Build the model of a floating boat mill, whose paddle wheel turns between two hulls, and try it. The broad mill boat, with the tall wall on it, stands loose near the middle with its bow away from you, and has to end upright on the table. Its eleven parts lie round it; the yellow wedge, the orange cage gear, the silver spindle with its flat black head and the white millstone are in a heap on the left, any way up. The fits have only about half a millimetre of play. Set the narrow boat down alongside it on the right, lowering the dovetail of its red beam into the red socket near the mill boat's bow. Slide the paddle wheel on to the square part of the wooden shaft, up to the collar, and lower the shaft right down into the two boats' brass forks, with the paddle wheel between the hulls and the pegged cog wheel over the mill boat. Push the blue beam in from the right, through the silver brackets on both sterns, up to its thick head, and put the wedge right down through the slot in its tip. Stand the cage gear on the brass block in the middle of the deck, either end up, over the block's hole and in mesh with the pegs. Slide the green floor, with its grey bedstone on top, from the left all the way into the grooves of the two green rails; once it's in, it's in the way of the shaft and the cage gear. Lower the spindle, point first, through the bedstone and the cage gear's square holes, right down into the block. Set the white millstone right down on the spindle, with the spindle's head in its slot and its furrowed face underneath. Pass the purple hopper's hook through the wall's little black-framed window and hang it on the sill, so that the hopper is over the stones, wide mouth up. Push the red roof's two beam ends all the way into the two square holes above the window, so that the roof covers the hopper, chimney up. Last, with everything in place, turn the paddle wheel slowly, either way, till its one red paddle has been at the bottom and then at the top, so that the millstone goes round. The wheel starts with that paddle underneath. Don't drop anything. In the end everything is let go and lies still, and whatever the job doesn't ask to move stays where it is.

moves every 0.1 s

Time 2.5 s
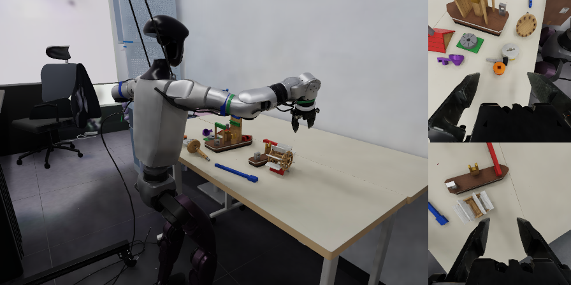C520 R573569469510591540595479523044e525538438 L458587556556571458440501420082e401546540

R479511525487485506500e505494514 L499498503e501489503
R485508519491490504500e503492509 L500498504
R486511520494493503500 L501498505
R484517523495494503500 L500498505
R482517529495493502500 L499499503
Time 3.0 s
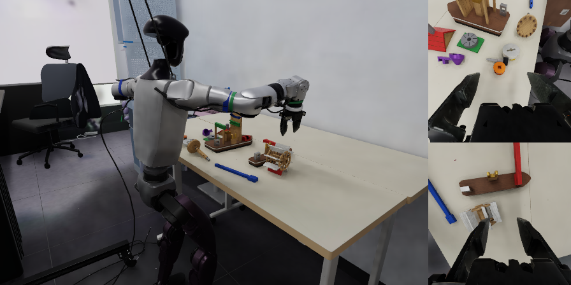C520 R564575479498596527590490542044e527538443 L458587556557571459441500419082e401544540

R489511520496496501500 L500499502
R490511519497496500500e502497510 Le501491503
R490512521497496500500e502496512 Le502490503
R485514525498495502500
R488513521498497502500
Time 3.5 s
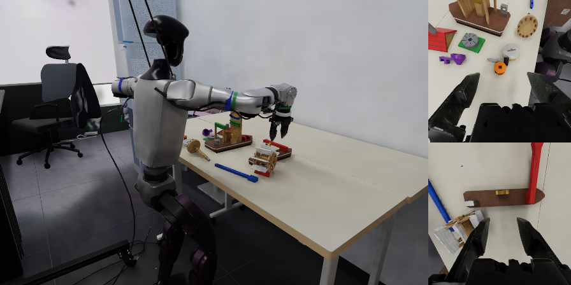C520 R558583488493598518585496552044e528539448 L458587557557571459441501419082e401541541

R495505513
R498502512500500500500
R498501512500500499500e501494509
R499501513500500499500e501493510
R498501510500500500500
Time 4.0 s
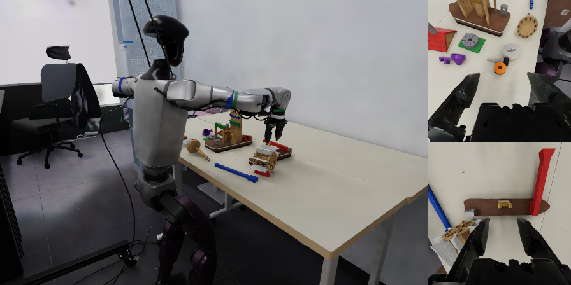C520 R554587492492599515583499555044e528539452 L458587557557571459441501419082e402541541

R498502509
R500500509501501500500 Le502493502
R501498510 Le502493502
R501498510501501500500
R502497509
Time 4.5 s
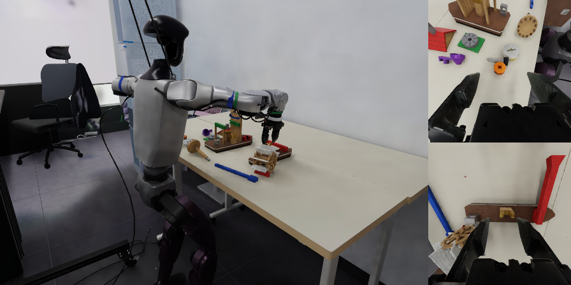C520 R552589495489599513582502557044e528540454 L458587556557571459441501419082e402540541

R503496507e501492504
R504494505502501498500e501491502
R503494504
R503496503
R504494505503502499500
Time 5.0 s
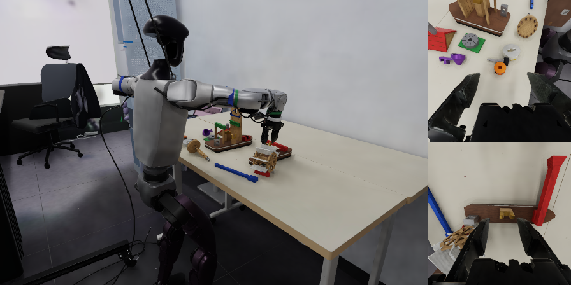C520 R552590495490599512582502557044e528539455 L458587557557571459441501419082e402540541

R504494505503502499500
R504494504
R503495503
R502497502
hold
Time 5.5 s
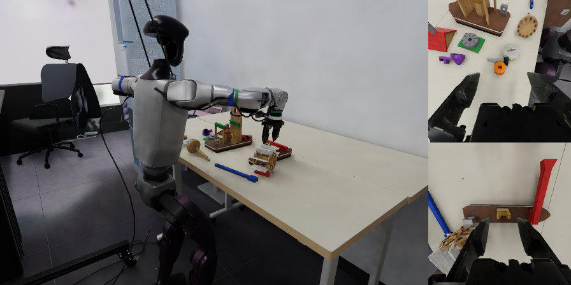C520 R553588496491599514583500556044e528538455 L458587557557571459441501419082e402539541

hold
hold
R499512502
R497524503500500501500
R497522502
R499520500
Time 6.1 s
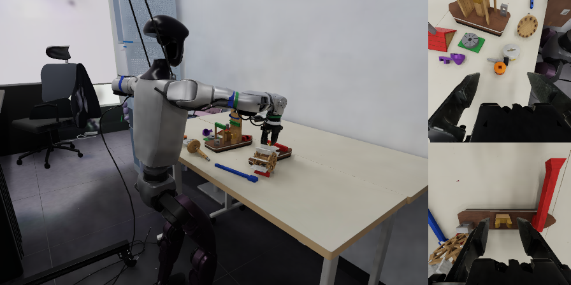C520 R552594498490598515583499556044e528541456 L458587557557571459441501419082e402539541

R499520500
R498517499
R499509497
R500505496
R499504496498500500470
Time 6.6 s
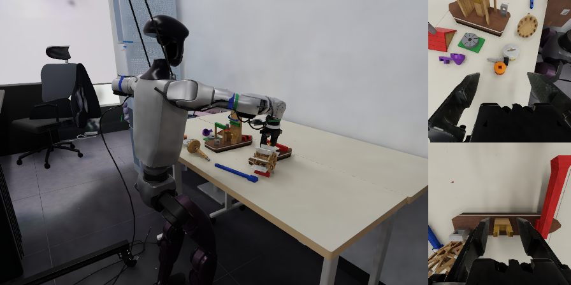C520 R552597499490598516583499556037e528543457 L458587557557571459441501419082e402539541

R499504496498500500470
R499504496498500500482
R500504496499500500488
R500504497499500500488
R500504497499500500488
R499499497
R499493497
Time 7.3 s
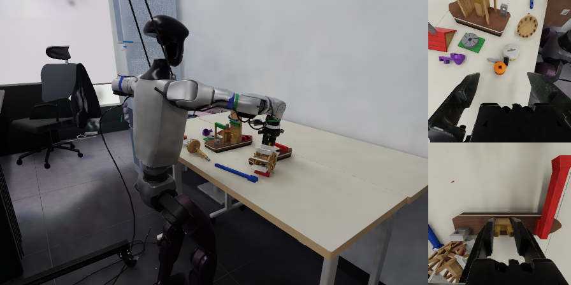C520 R552597498490598515583499556026e528543457 L458587557557571459441501419082e402539541

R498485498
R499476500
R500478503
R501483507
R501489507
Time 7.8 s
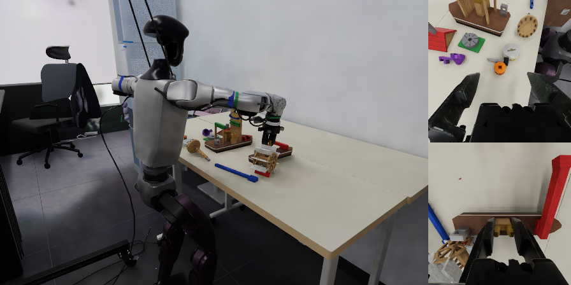C520 R551594496490599512583502555026e528541456 L458587557557571459441501419082e402539541

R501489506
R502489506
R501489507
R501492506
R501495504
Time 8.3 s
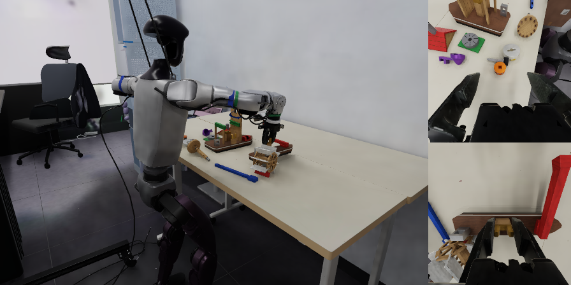C520 R552592497490599514583500555026e528540456 L458587557557571459441501419082e402539541

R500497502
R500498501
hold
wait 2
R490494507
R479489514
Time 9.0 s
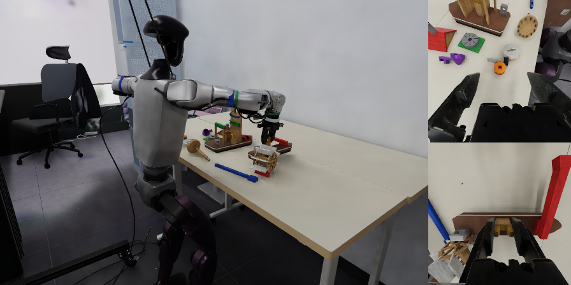C520 R550590499491599514583500555026e528540456 L458587557557571459441501419082e402539541

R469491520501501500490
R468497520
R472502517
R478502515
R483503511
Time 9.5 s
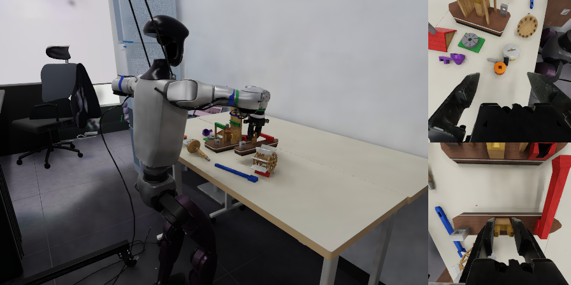C520 R538589506490598515584500555026e528539459 L458587557557571459441501419082e402539541

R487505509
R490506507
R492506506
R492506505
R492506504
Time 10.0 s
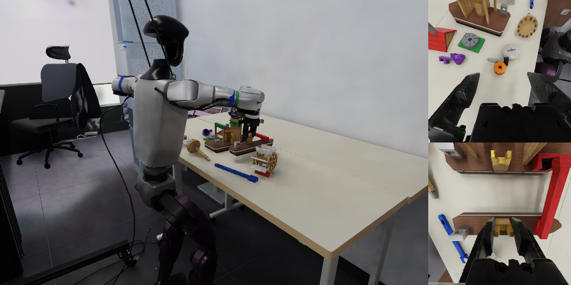C520 R534590509491598515584500554026e527540461 L458587557557571459441501419082e402539541

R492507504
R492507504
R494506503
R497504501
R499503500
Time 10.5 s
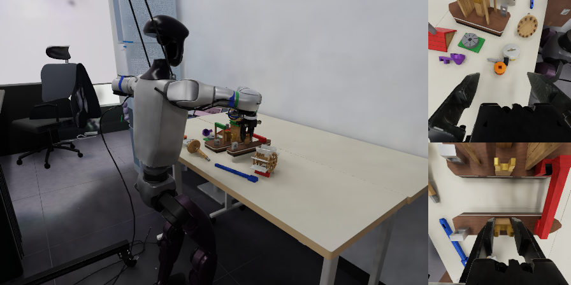C520 R532591510491598515584500554026e527541462 L458587557557571459441501419082e402539541

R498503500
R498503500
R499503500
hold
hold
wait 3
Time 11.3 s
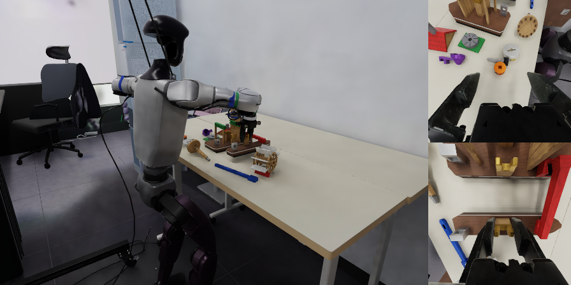C520 R531592510490598515584500554026e527542462 L458587557557571459441501419082e402539541

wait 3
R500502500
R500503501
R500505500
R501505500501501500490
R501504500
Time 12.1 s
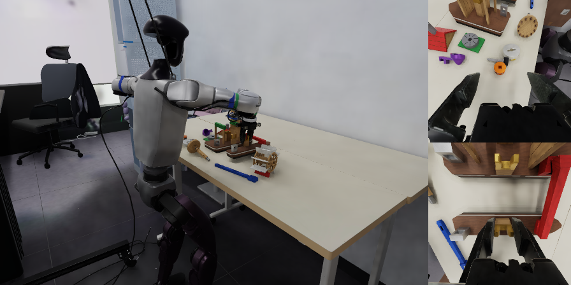C520 R531594510490598516584500554026e527543462 L458587557557571459441501419082e402539541

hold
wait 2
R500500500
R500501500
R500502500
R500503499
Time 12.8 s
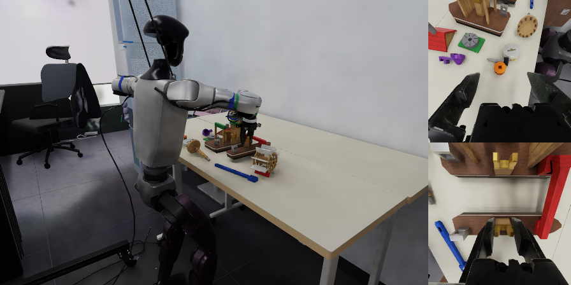C520 R532594510490598516584499554026e527543462 L458587557557571459441501419082e402539541

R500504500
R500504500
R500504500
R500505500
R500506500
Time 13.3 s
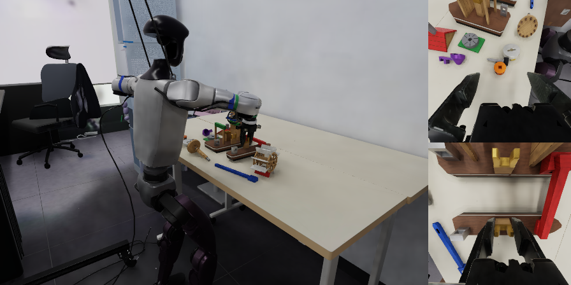C520 R532596510490598516584499554026e527544462 L458587557557571459441501419082e402539541

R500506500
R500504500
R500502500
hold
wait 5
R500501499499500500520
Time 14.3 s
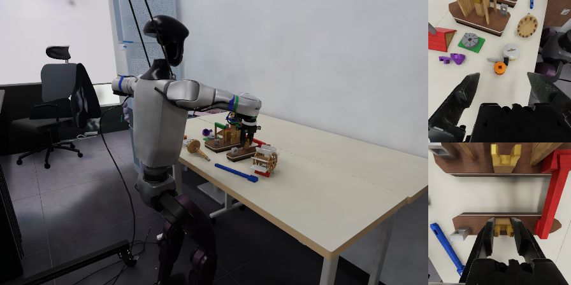C520 R532597511490598517584499554028e526545462 L458587557557571459441501419082e402539541

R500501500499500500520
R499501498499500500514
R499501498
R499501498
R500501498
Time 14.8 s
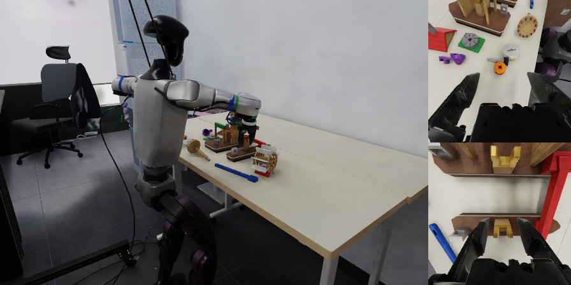C520 R532597511491598517584499554044e527545463 L458587557557571459441501419082e402540541

hold
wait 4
R501486497 L504502491500503496490
R502471494 L509503482501506493490
R501472496 L508503483501506493494
R501472492500496501500 L511504477501509492500
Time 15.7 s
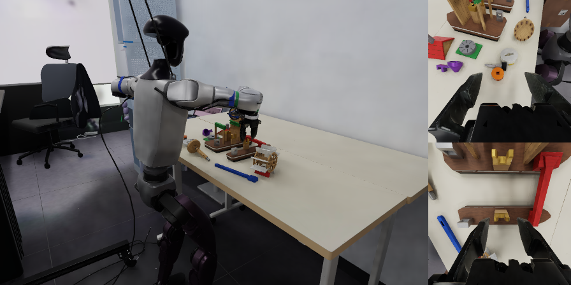C520 R533590508492599515584499554044e528540460 L460587552560568457438505422073e401542540

R505470487500492499500 L514505470501511489500
R505473488501492498500 L513505471501510490500
R505484484500487497500 L513505469500511489500
R510490477499483495500 L515506465500512488500
R511493481499485494500 L512505470500510490500
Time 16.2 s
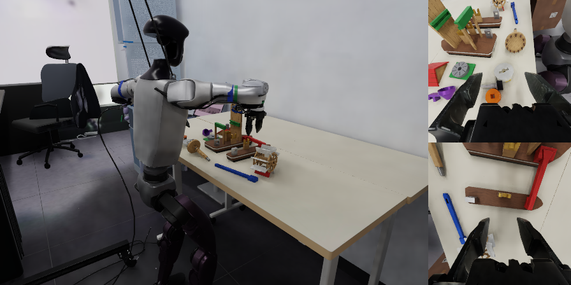C520 R538581500495599514575495565044e528534452 L467589540564557448429517432073e401548539

R509495482499483494500 L511506468501511490500
R510496479499482494500 L514506465501512488500
R509496482499485495500e496488482 L512504469500511490500
R508496483499483495531e496488484 L511505467500512490500
R509496481499482494531 L513506463500513488500
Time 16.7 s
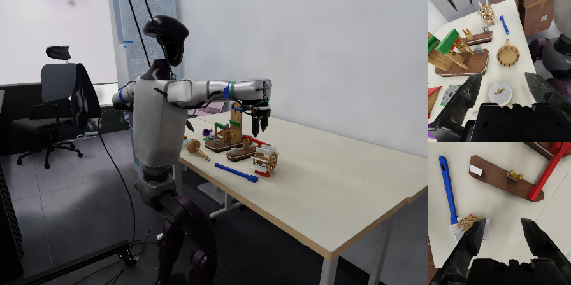C520 R543579491501599512557490581065e527530443 L472591528564548440424530443073e402556537

R507498484499486496518 L511504469500510490500
R508498485500484495500 L509505471500510492500
R510497482500481494500 L509504470500510491500
R513496477499479492500 L508502477500508492500
R511496479499477491500 L502502487500505497500
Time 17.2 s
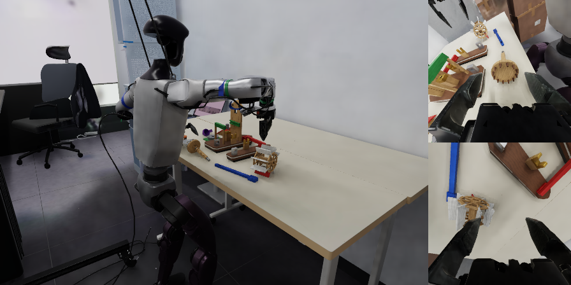C520 R548577482508599512533487594075e524527435 L476593518562540433422540452073e406563535

R510496481499477491500 L500501493
R509497481499477492500 L500500494
R508498483499477492500 L500499495
R508498483499477492500 L500499495
R507498485499478492500 L500499496
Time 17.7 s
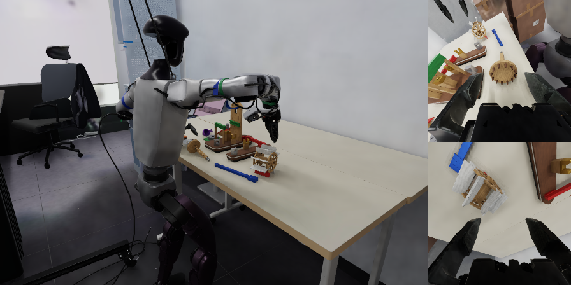C520 R552576474516598514501486599075e521526430 L476593517561540432421540453073e406564535

R506498485499478492500 L500499497
R505499487499478491500 L500499498
R504500488498479492500
R503500492499486495500
R502500493499486495500
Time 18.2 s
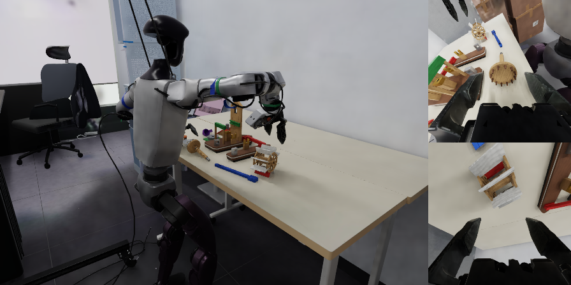C520 R554575469523596518466490594075e519524427 L476593516561539431421541453073e406564535

R502501492499484494500
R502501493499487495500
R501502495499485494500
R500502495499483493500
R500502494498482492500
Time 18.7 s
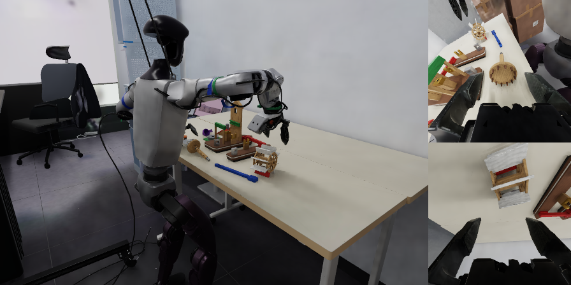C520 R555576466527593524444495583075e517523425 L476593516561539431421541453073e406564535

R500502496498483493500
R500502498499489496500
R500501499499495498500
hold
hold
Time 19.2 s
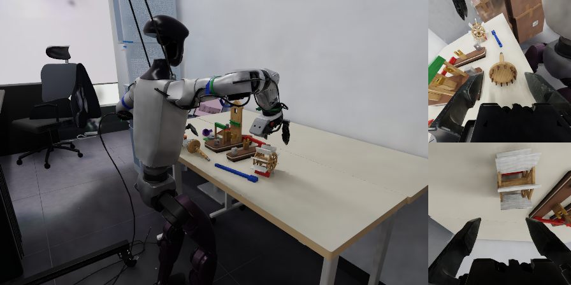C520 R554577466528592526434500575075e516523424 L476593516561539431421541454073e406564535

hold
hold
R510487502499500502500
R519473505498499504500
R522464506493496508500
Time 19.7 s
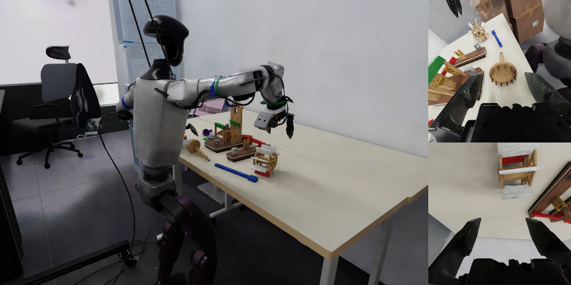C520 R559570470526593527431498572075e519523428 L476593516561539431421541454073e406564535

R519464502488495512500
R500489493487498511500
R488513479486502507500
R472530484490501510500
R474519500495496506500
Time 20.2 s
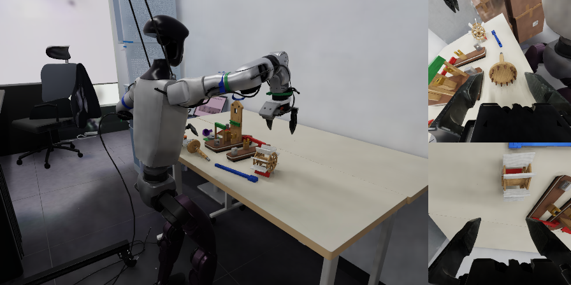C520 R558568468514598514429501570075e523520438 L476593516561539431421541454073e406564535

R479513503498496504500
R484513501498498503500
R486512501499498502500e496495496
R488510501e496494497
R490510500499499502500
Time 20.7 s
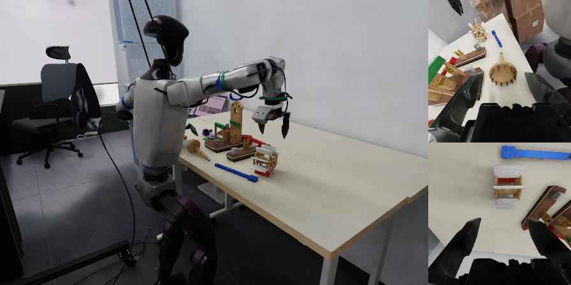C520 R552573469511599512426500567075e522519435 L476593516561539431421541454073e406564535

R490511499498499503500
R492508500
R491508500
R492507500499500502500
R494504500
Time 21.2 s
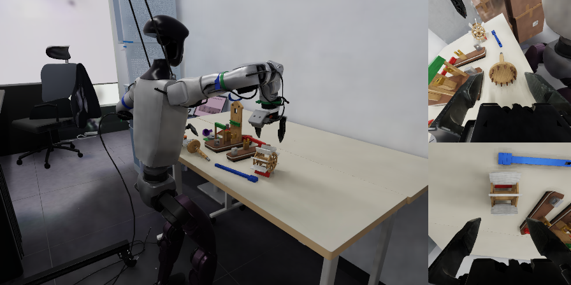C520 R549576468510599511426500567075e521520434 L476593516561539431421541454073e406564535

R497503500
R498502500
R498502500
R498502500
hold
hold
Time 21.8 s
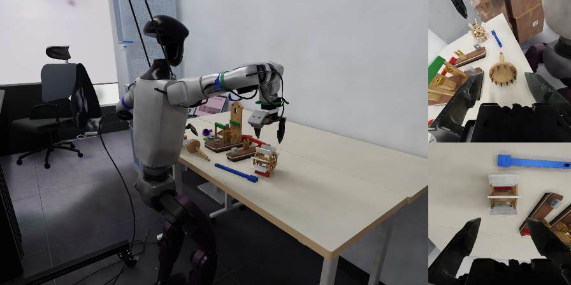C520 R548576468509599510426500567075e522520434 L476593516561539431421541454073e406564535

hold
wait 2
R501512502 L508509494
R502525503 L516517489501499500500
R504529503 L518522489
R505525503 L514523490
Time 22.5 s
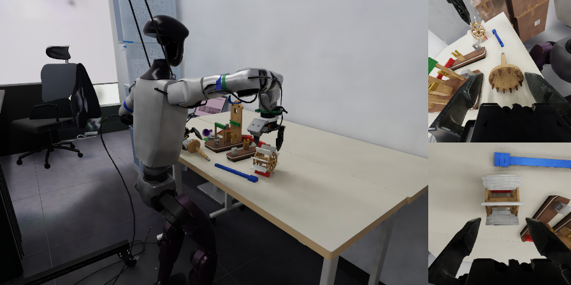C520 R548584469507599510426498567075e523523435 L481597513562539432422542454073e409569533

R505513502 L507515495
R503505501 L502508498
R502500500500499499471 L499504500500500501477
R501500499500499499471 L500503501500500501477
R501500499499499499483 L500502501500500501487
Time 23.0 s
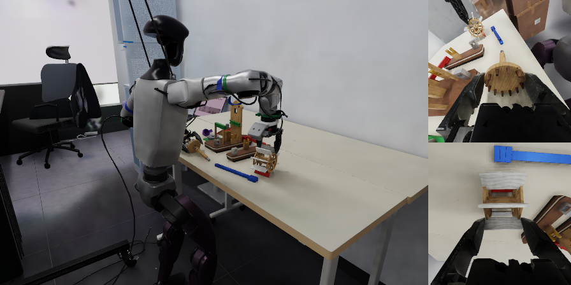C520 R549587470508599511426498567058e523524435 L482600512561539432422542454062e411571532

R501500499499499499489 L500501500500500501489
R501500499499500500489 L500501500500500501489
R501500499500500500489 L500501500500500501489
hold
hold
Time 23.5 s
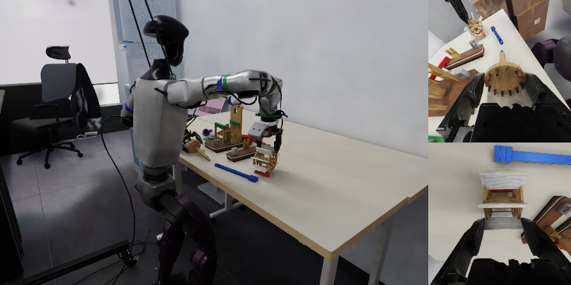C520 R549587470507599511425498567058e523524435 L483600512561540432422542454062e411571533

hold
hold
hold
hold
L499496500
L499491500
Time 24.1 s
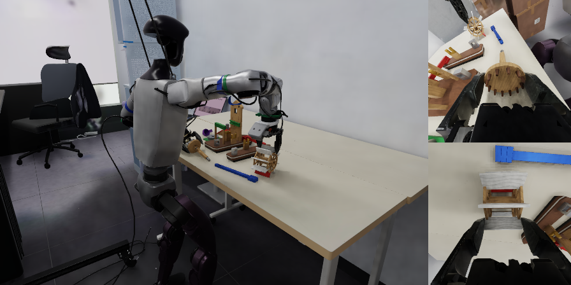C520 R549587470508599511425499567058e523524435 L482600512561541432421540454062e411570533

R500495500 L499482500
R499490500 L501474500
R499487500 L503477500499500497490
R499487502 L503485499499500496490
R499489503 L503492500499499497490
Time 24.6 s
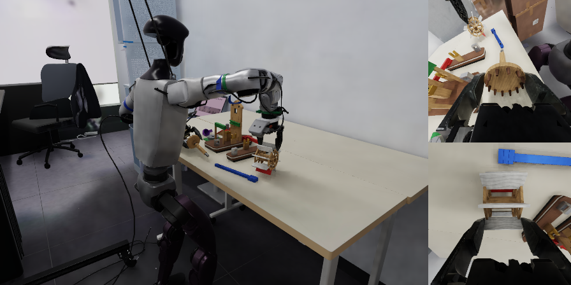C520 R549584469509599510425500567058e523522435 L482595512560542432420539454062e409567534

R499489503 L502494500500499497490
R499489503 L503494500500500497490
R498489504 L503494501500500496490
R499492503 L502495500500500497490
R499495503 L501496500
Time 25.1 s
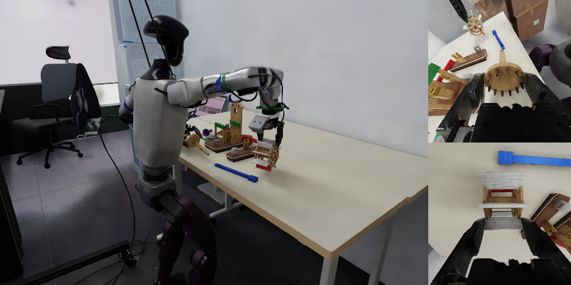C520 R549580469509599510426500567058e522521435 L482593512561541432421541454062e409567534

R499497503
R499497504
R499497504
R499497504
R499498503
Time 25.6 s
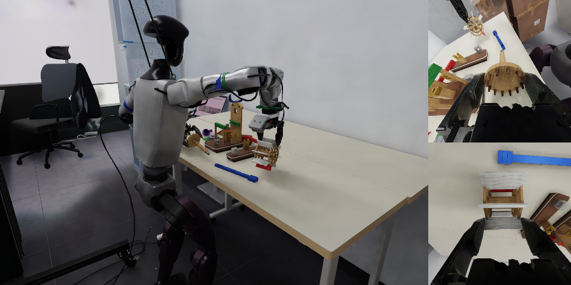C520 R549580469509599510426500567058e522521435 L482593512561540432421541454062e409567534

R499498502
hold
hold
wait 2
R494494511 L510490505499499498490
R487488522500502500490 L520479509497498497490
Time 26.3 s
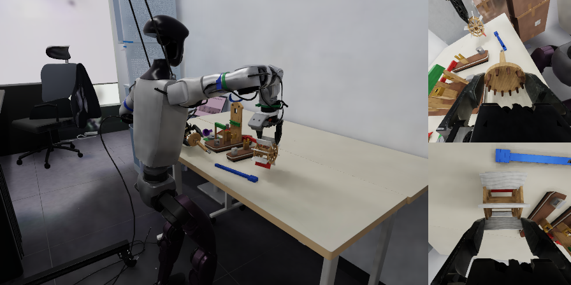C520 R548578472509599511425500566058e523520436 L484591513562539432422542453062e410567535

R487491518 L518482508497498498490
R484491518500503502490 L518481508497498498490
R483489521499503501490 L522478509496497497490
R479484528500503502490 L528472511496497496490
R484491517499504502490 L518482508496498498490
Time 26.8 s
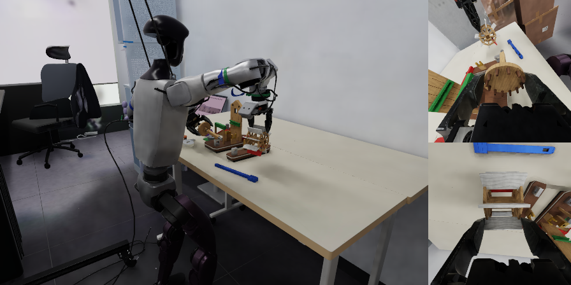C520 R542571482510599512427499569058e523516441 L494581516567531432427544448062e417569540

R483485520499507503490 L523476508495499497490
R480476527499510502490 L533467509493499496490
R480469529500513503490 L538463509491500495490
R484471522500515504490 L533471505490502497490
R491483510499511503490 L519486503494502500490
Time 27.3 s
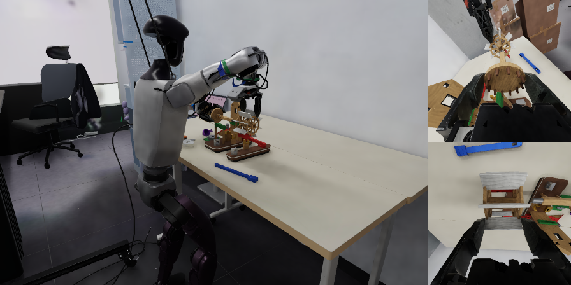C520 R535559493511599511437498578058e522510447 L507566519568518429430544444062e430570544

R496494504499507502490 L509496502
R500501499499503501490 L502501502
L502500502
L502499502
L502499502
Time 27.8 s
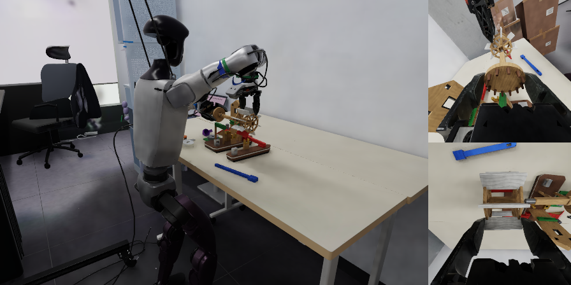C520 R535558494510599510440498580058e521509448 L509566519567518428429542444062e432570544

hold
hold
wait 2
L501500498
L503499496
L504499495
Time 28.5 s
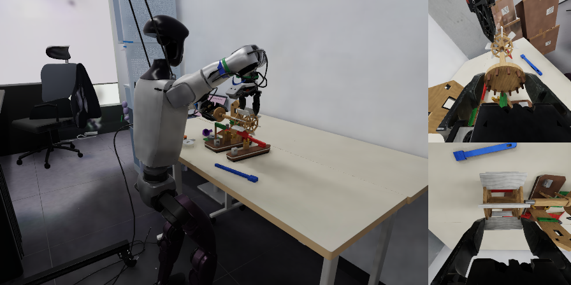C520 R534559493510599510440498580058e521509448 L509566519567519428428542444062e432569545

L504498494501499499490
L503499495
L501499497
hold
hold
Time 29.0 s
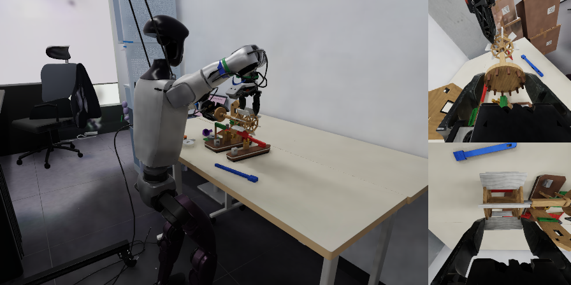C520 R534559493510599510440498580058e521509448 L510566518568519429429542444062e433570545

L501500498
L502500497
L503500496
L503500495
L505499494
L506499492
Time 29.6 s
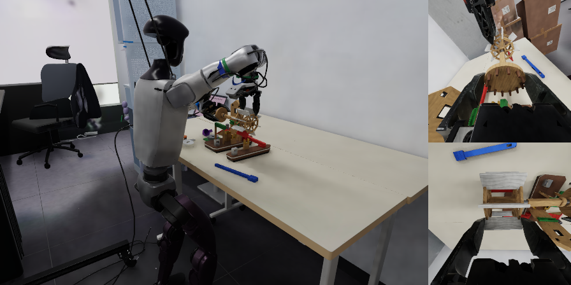C520 R535559493510599510440498580058e521509448 L511566516568519429429542444062e434570544

L505499492
L503499492
L503498493
L503497493
L503498494
